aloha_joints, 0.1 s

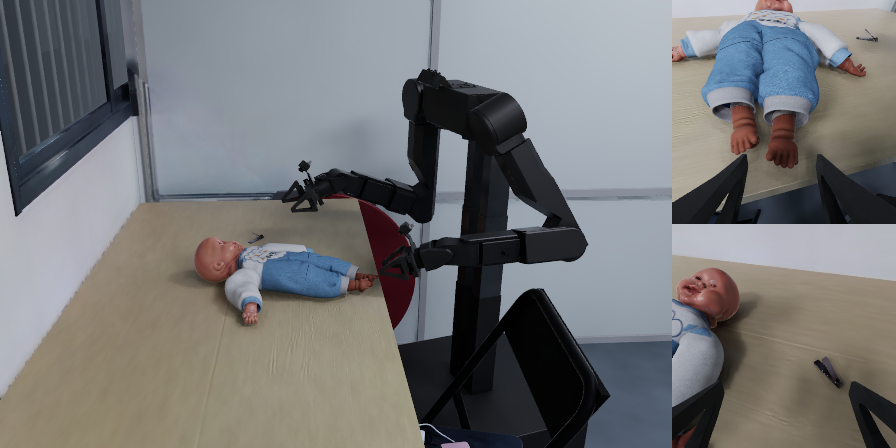R joints 1 4 -1 -113 -5 -1 44, 445 -222 137, 93 1 -37, 1 -100 -1, 99. L joints -26 -20 -2 115 15 -21 -18, 294 164 60, 80 -48 -35, -51 -86 0, 54. Camera 991 1685 794, -32 -88 -34, -94 34 0
[-0.449, -0.341, -0.043, 2.003, 0.264, -0.358, -0.310, 0.54, 0.020, 0.077, -0.015, -1.973, -0.084, -0.011, 0.763, 0.99]

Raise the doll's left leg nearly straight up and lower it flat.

[-0.455, -0.340, -0.047, 1.996, 0.259, -0.356, -0.313, 0.54, 0.020, 0.077, -0.015, -1.973, -0.084, -0.011, 0.763, 0.99]
